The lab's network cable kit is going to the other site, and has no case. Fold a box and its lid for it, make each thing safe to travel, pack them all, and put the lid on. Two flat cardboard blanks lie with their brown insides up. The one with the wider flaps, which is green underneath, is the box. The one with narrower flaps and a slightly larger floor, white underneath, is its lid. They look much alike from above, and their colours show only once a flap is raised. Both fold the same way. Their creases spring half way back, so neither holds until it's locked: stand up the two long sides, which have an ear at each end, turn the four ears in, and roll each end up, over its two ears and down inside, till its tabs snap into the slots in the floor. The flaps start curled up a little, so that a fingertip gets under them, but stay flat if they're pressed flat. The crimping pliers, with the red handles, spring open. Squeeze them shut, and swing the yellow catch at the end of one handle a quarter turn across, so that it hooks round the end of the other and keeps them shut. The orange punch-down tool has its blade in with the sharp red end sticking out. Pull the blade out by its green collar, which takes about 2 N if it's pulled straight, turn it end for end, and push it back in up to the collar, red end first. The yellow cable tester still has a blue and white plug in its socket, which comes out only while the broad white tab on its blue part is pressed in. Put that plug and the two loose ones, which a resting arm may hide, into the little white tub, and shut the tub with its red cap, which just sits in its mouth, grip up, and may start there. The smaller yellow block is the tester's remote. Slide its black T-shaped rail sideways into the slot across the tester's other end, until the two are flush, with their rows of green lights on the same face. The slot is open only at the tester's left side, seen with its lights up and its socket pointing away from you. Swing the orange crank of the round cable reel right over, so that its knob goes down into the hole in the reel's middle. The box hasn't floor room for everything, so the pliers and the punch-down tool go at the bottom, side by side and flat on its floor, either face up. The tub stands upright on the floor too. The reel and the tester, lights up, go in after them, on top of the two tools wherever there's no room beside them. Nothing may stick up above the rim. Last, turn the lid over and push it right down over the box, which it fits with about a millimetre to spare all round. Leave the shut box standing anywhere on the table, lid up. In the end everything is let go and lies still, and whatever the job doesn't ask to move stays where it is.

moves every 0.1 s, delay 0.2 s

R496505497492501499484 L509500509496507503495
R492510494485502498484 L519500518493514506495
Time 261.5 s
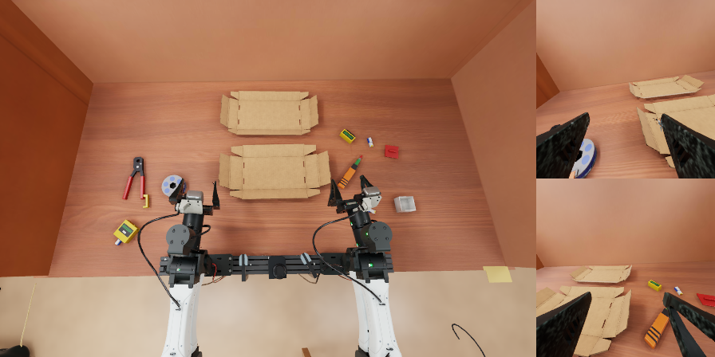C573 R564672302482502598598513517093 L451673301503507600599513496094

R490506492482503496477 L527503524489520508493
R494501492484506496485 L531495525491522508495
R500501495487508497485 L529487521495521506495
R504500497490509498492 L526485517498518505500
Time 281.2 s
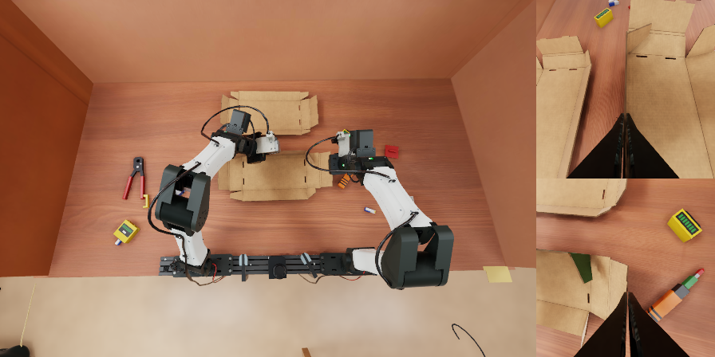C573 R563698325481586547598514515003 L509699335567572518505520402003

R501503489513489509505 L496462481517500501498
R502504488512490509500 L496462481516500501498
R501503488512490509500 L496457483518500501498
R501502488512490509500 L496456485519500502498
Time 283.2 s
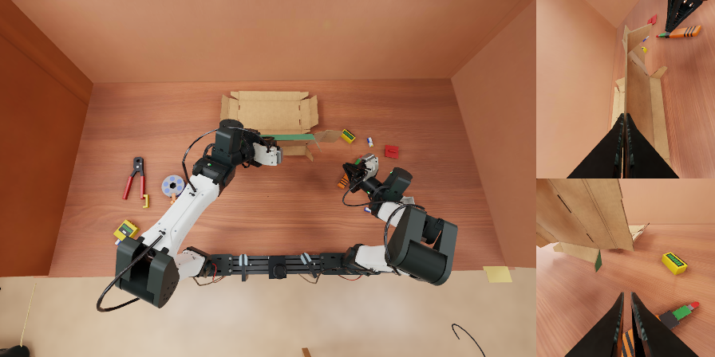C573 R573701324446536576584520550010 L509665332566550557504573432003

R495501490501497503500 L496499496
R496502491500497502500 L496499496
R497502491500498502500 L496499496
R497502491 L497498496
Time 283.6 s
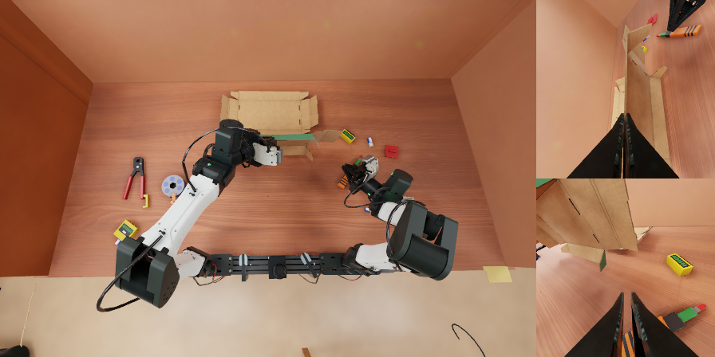C573 R572701323443533575582521553010 L508665332565550557504573432003

R498502492 L498496496
R498502492 L499495497
R498502492 L499497498
R498502492 L499498498
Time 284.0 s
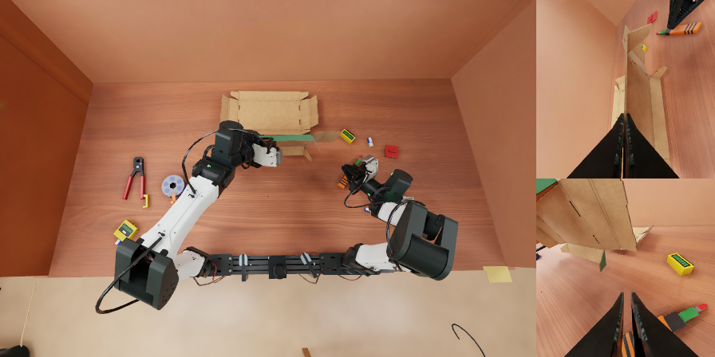C573 R572701322443533575582522553010 L508665331564550558504574432003

R498502492 L499498498
R498501493 L499498498
R498500496 L499498498
R499500498 L499498498
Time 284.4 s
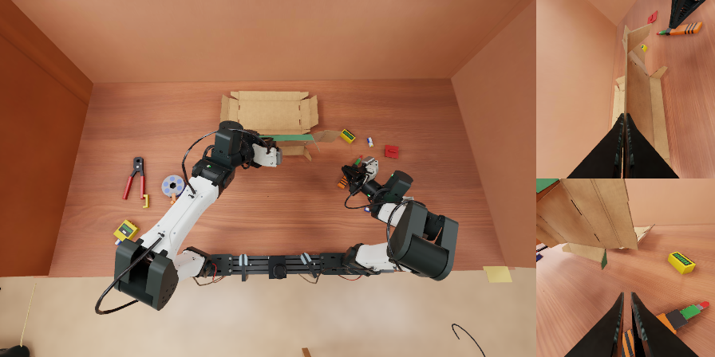C573 R572701321442533574581523554010 L508665331564550558504574433003

L499498498
hold
hold
hold
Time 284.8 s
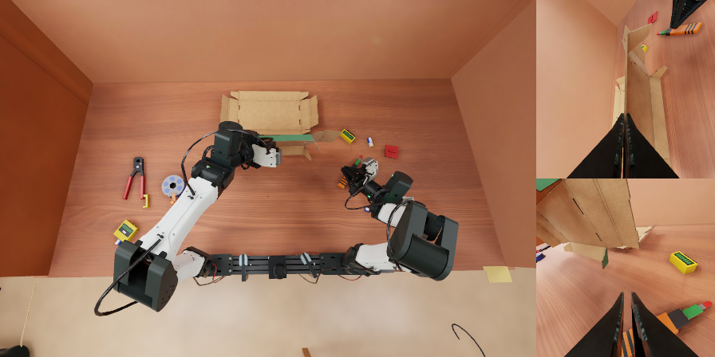C573 R572701321441532574581523554010 L508664331564549559504574433003

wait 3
L499499506492500499499
L498498513485500498498
L500498520483501496499
L500501526483500495499
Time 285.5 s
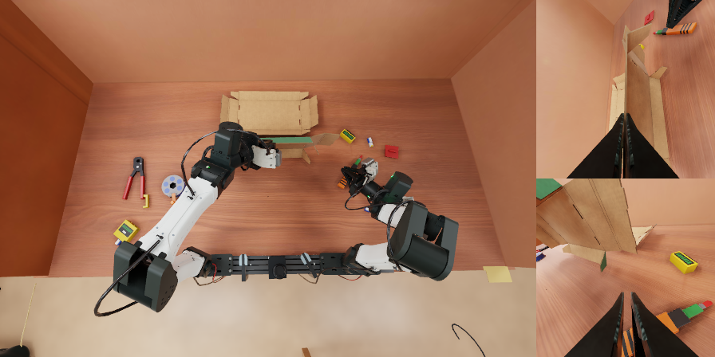C573 R572701320441532574581523554010 L507667330563556553501568427003

L499517518488500496499
L500524513494500497499
L499525509498500498499
L498526504496500499499
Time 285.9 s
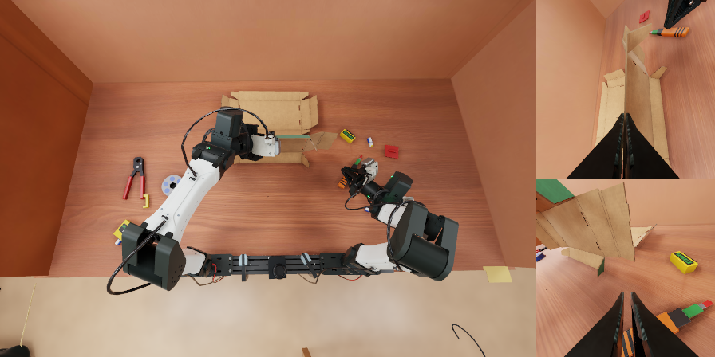C573 R572701320441532574581523554010 L507668335564560548503560420003

L498528505499499500499
L498531506502499501499
L498531504501499502498
L499530501501499502499
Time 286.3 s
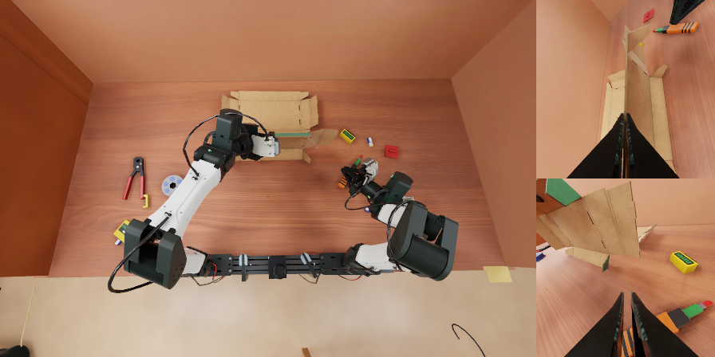C573 R572701320441532574581523554010 L507671337565555553504567425003

L500529501503499501499
L500527499502499501499
L500526498501499502499
L500524498501499502499
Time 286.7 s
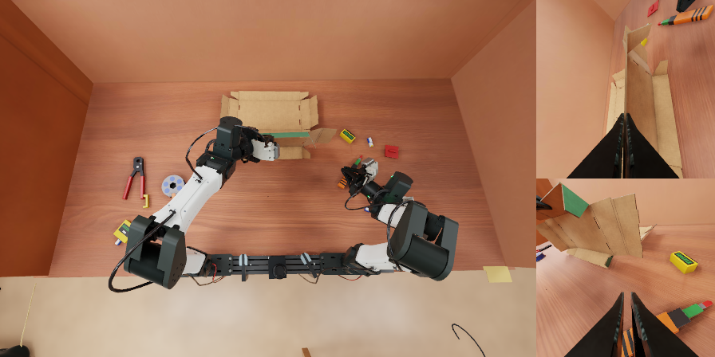C573 R572701320441532574581523554010 L507674338565551557504572431003

L500524499502499501499
L500523499501499501499
L500521498
L500519498496500501498
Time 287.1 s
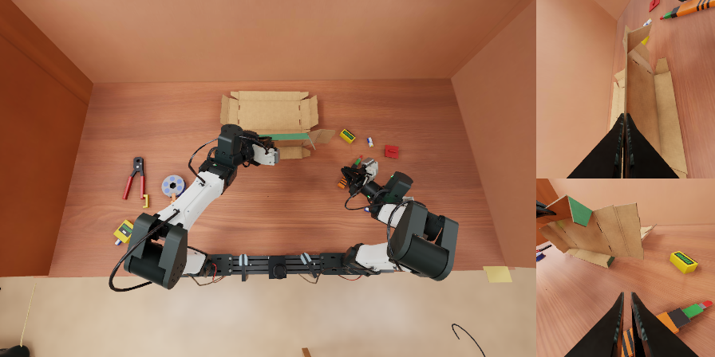C573 R572701320441532574581523554010 L507677338564546561504578437003

L500518499495500501498
L500517499495500501499
L500517499495500501498
L500517499495500501499
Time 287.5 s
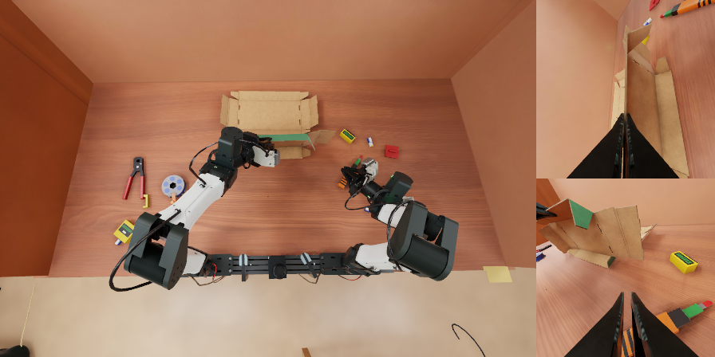C573 R572701320441532574581523554010 L507678338564545562504579438003

L500517499495500501499
L500517499495500501499
L500517499495500501498
L500513499496500501499
L499508499
L500508499
